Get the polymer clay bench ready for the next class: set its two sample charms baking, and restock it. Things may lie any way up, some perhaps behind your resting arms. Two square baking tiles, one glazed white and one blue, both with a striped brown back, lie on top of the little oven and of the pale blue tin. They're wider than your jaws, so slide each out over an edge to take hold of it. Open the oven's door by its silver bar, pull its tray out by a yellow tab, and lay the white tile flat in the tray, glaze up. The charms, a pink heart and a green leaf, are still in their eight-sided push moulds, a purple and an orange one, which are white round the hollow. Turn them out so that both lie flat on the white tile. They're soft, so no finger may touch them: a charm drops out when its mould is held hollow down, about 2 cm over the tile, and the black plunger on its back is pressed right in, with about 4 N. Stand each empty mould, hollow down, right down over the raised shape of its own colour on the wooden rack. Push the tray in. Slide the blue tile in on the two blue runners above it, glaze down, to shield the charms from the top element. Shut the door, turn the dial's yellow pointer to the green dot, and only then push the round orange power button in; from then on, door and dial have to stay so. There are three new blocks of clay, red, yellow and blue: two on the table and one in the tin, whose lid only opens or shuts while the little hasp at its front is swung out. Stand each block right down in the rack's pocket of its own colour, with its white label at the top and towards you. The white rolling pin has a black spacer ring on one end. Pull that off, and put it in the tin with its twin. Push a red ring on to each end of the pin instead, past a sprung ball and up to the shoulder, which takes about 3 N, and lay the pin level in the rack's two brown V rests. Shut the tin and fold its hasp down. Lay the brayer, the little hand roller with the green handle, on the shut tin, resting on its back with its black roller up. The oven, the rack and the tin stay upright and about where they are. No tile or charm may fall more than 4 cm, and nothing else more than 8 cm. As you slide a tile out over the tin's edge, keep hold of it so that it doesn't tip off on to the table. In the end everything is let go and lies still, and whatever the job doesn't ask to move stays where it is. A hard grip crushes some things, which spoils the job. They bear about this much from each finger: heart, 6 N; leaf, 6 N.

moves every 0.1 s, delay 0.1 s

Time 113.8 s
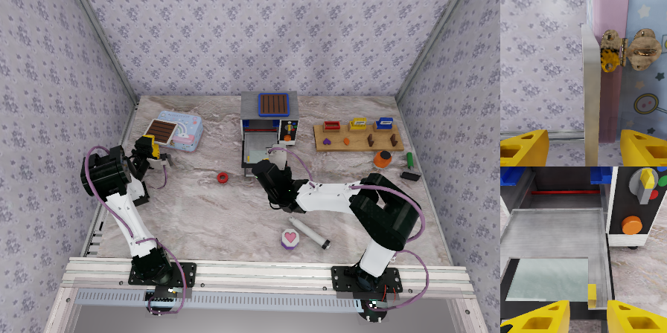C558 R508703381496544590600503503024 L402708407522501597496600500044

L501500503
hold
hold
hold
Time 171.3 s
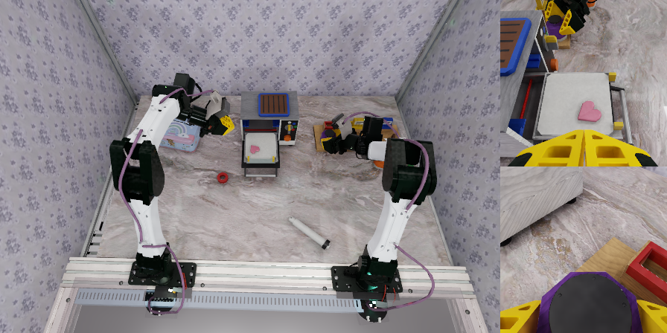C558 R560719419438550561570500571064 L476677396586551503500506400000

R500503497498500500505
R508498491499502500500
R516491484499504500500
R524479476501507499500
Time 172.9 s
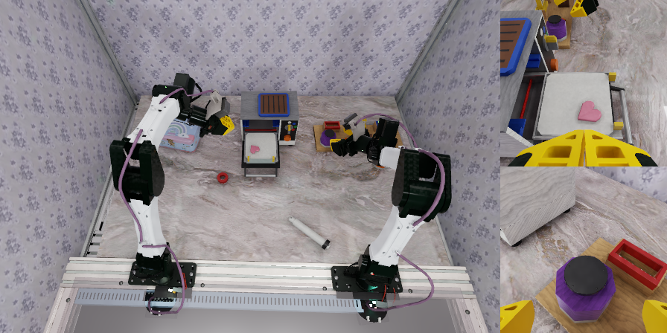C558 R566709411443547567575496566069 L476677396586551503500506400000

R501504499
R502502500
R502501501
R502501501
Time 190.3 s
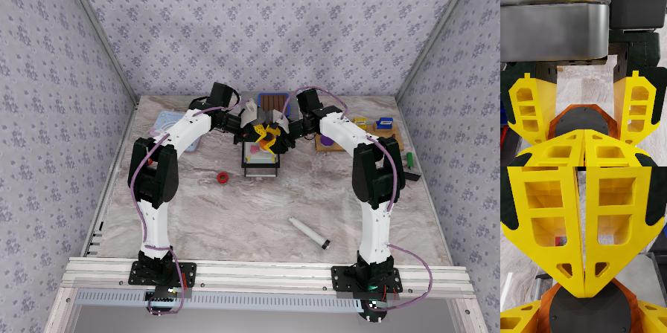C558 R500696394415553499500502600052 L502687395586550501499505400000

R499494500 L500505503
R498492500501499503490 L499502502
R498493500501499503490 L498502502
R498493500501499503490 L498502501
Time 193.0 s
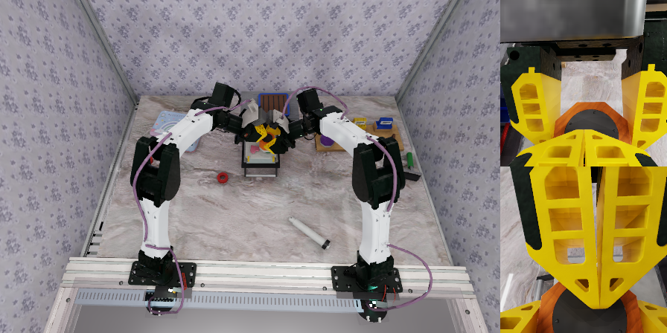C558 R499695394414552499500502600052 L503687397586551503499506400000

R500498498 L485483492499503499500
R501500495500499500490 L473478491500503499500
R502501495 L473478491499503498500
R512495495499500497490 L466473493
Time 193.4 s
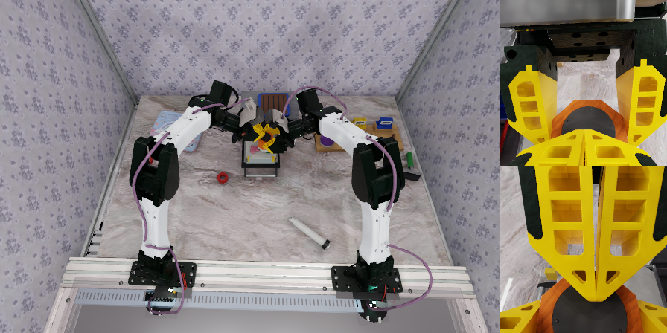C558 R497693393412547497496500600052 L497685395585552499497503400000

R521488495499500497490 L461467495502500498500
R524489496498500496490 L469464497504501497500
R536499497496502492490 L484463500507501496500
R542515495492503489490 L497464503510501495500
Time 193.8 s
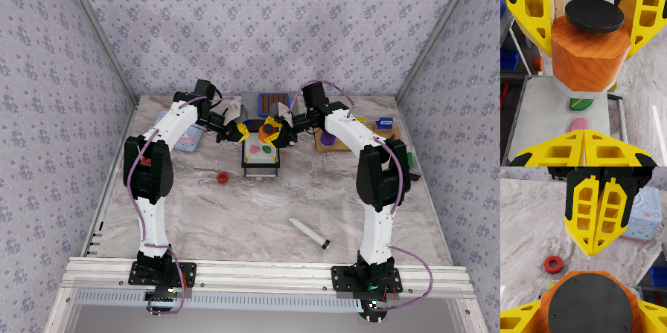C558 R502681394408540498494490599052 L486685396583556499501497400000

R541527492489503487490 L503468504510501495500
R538531493488504487490 L504468504510501494500
R533529493488504487490 L505467504510501493500
R529529493488504487490 L505466503510502493500
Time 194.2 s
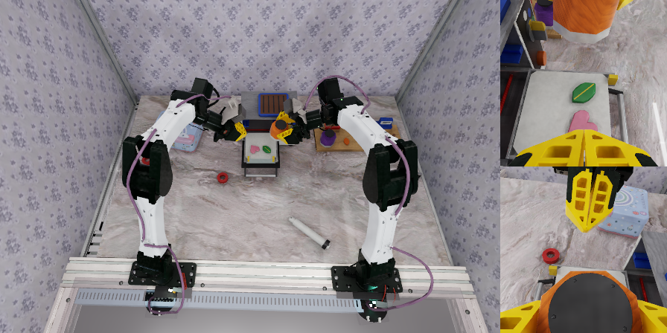C558 R511681395409540500495489599052 L486686396582557499501497400000

R526528493488504487490 L506466503510502493500
R524528493488504487490 L506466503510502493500
R521529492487504487490 L505467503509502493500
R520529492487504487490 L504471501508502493500
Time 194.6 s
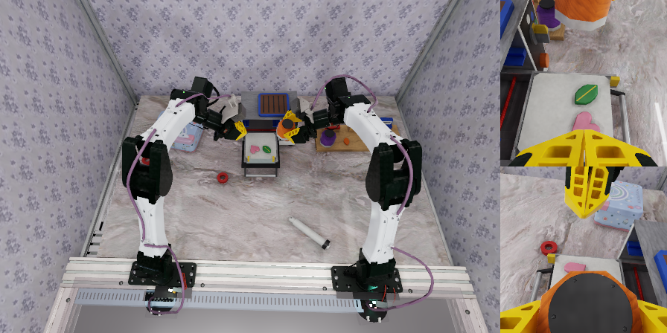C558 R515681396409541502497489599052 L486683397583556501501500400000

R520529492487504487490 L504476499507501494500
R521529493487504487490 L503483499505501496500
R519528493487504487490 L502491501503501497500
R516529492486503488490 L501501502
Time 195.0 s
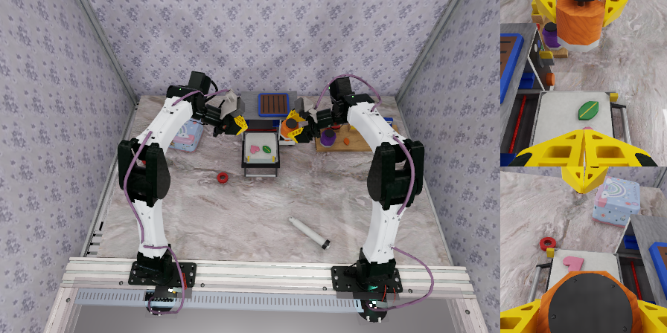C558 R518680396409542503498488599052 L487676396586552502499505400000

R513530491486503488490 L500505503
R512532490486503488490 L500506503
R512532490485503488490 L500506502
R512532490485503488490 L500506502
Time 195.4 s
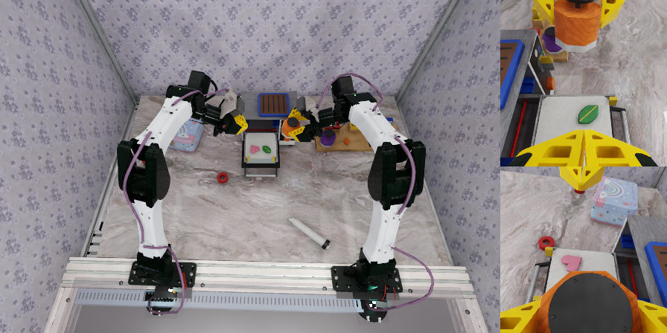C558 R518680396409542503497488599052 L487676396586551502499506400000

R511532491486503488490 L500506502
R510530492487503489490 L500506501
R508527493488503490490 L500506501
R506524495489502492490 L500506501
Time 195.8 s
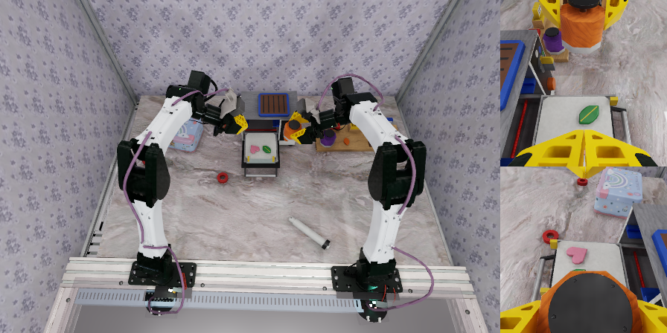C558 R520683395411546502498493600052 L487675396586551502499506400000

R504519495491501494490 L500506501
R503511496494501497490 L500505501
R501502498 L500503501
R500497499
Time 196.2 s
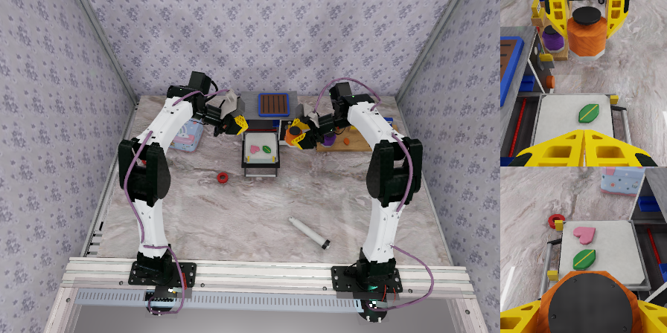C558 R521689394414551499500501600052 L487677396586551502499505400000

R499497499
R499496499
R499496499
R499497499
R499497499
R499497499
R499497500
R499497499
R513502503501505501490
R527507507502509501490
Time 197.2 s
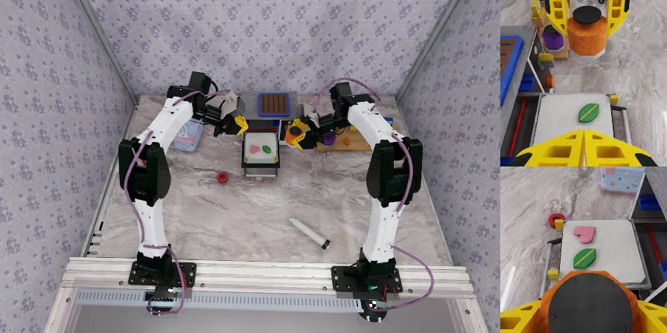C558 R522689393414551499500502600052 L487677396586551502499505400000

R538509511503513501490
R542506514506514501490
R540504513507513500490
R538504511507512500490
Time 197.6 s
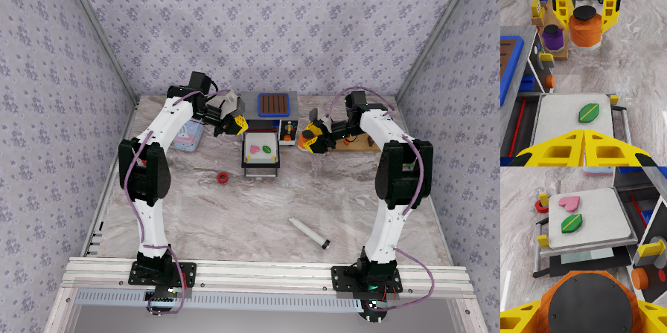C558 R536695395415551511516505599052 L487677396586551502499505400000

R539506511507512500490
R540508510506513499490
R541508510506513499490
R540507511507513499490
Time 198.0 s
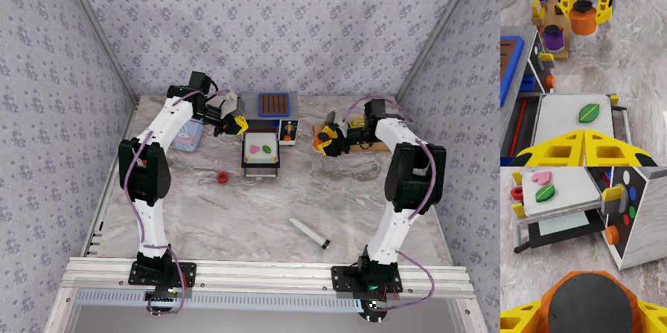C558 R549700397417551524530505595052 L487677396586551502499505400000

R541507512507513498490
R541507512506513498490
R542508512506513498490
R543509511506513497490
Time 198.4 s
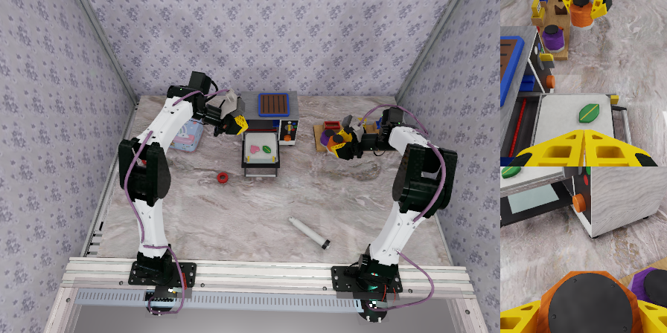C558 R565705399422550538545503589052 L487677396586551502499505400000

R543511510505513497490
R529507509505509497490
R529509509504509497490
R532512510503510497490
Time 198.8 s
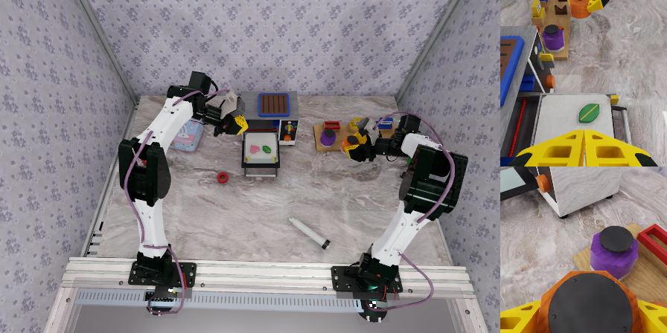C558 R575707400427549548555501583052 L487677396586551502499505400000

R537515509502511497490
R533516508501510497490
R528519507500508497490
R522521505499506498490
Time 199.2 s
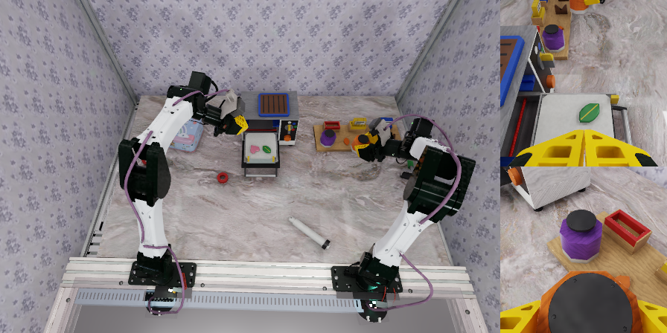C558 R585707401432549555563498578052 L487677396586551502499505400000

R520523504499506499490
R519522503499505499490
R516520503499505499490
R513518503499504499490
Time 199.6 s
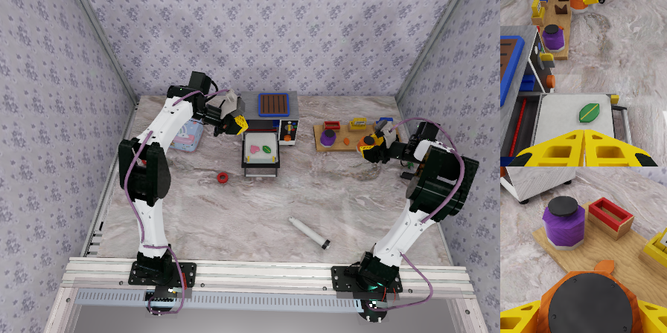C558 R590709402435548559567498575052 L487677396586551502499505400000

R512518503499503499490
R512518503499503499490
R512518502499503499490
R510516503499503499490
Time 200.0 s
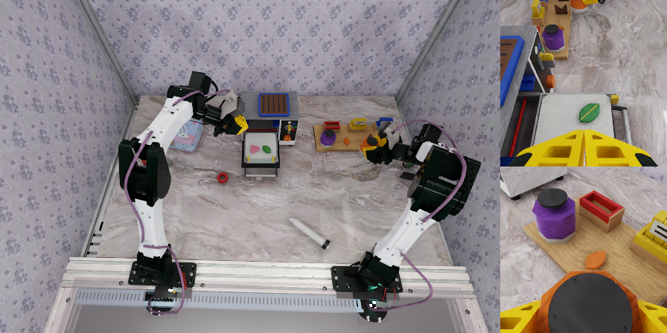C558 R593711402437548561568498573052 L487677396586551502499505400000

R507515502
R505515502
R504516502
R504516502
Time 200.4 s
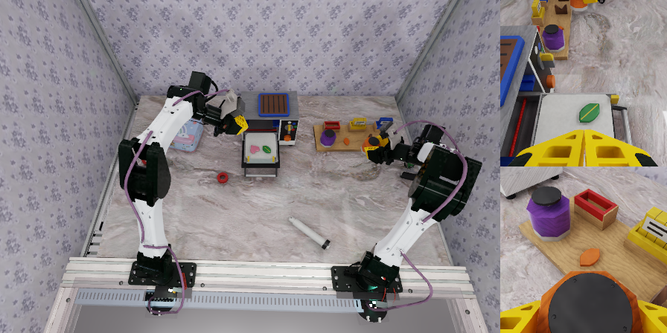C558 R594711402437548561569498572052 L487677396586551502499505400000

R504515502
R504515501
R503512501
R502508501
R502503501
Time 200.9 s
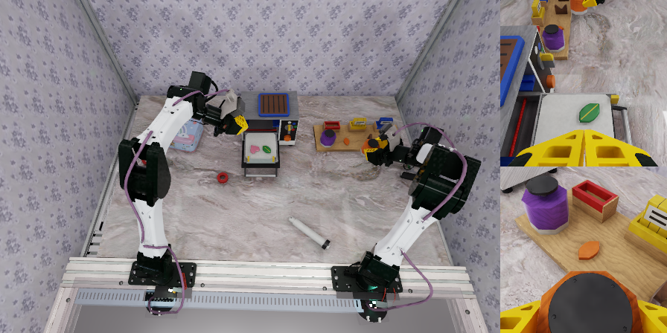C558 R594714402438549561569499572052 L487677396586551502499505400000

hold
hold
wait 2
R495501508499501499490
R490501517499503499490
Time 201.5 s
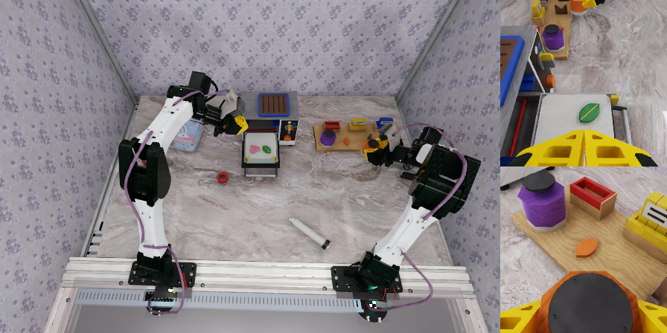C558 R595715403439550562571499571052 L487677396586551502499505400000

R484501523499503499490
R477499526
R474497529501501500490
R476495530
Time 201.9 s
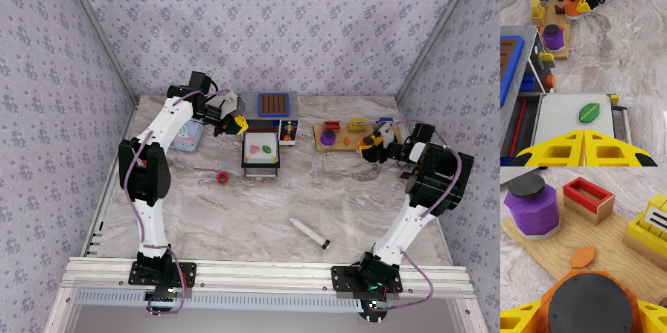C558 R589717408440551561571501570052 L487677396586551502499505400000

R484492525503501500490
R488489525504501499490
R489487525505501499490
R488487524506500498490
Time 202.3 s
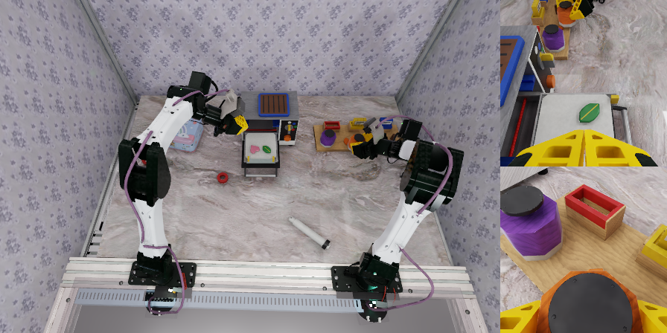C558 R584718413440551561572502569052 L487677396586551502499505400000

R487488522505500499490
R489488520505499499490
R493488517505500498490
R494490514505499498490
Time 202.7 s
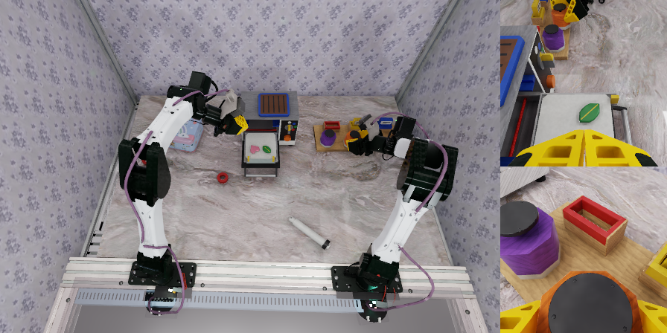C558 R581718416439551561572502569052 L487677396586551502499505400000

R494493511505498498490
R492496510505497499490
R491497509505496499490
R492495508505496499490
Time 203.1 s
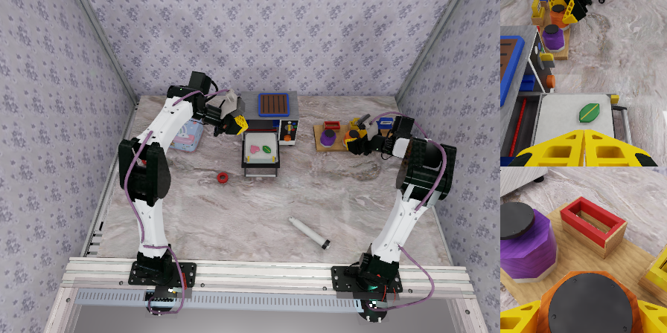C558 R581719417439550562572501570052 L487677396586551502499505400000

R492495507504496499490
R492495506503497499490
R492495506503497499490
R492495506503497499490
R492495506503497499490
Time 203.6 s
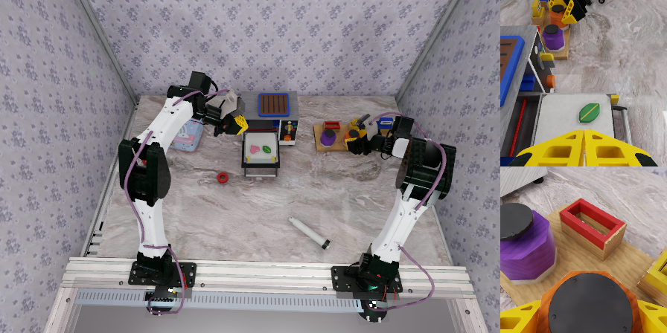C558 R581719417439550562572501570052 L487677396586551502499505400000

R493495506503497499490
R496495504503498499490
R500495503
R502495502
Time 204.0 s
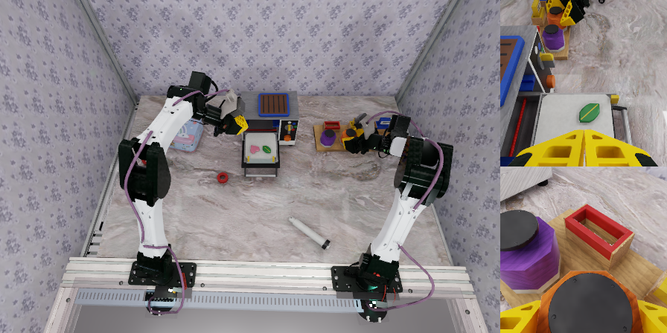C558 R579719418438550561570500572052 L487677396586551502499505400000

R502496502
R502496501
R502497501
R501497501
R501497501
R501498500
R501498500
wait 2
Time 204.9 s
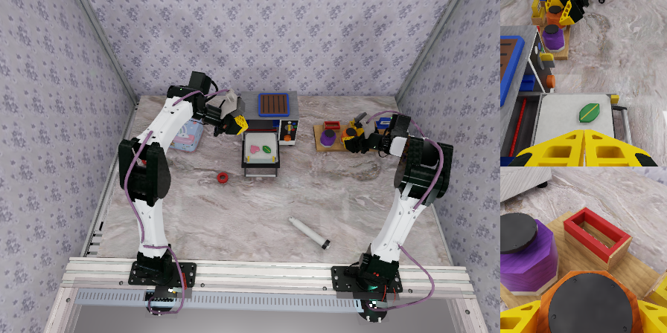C558 R579718418438549561569498572052 L487677396586551502499505400000

R500501500
R500503500499500501490
R500506500
R500508500498500501490
R500509500
R500508500
R500507499
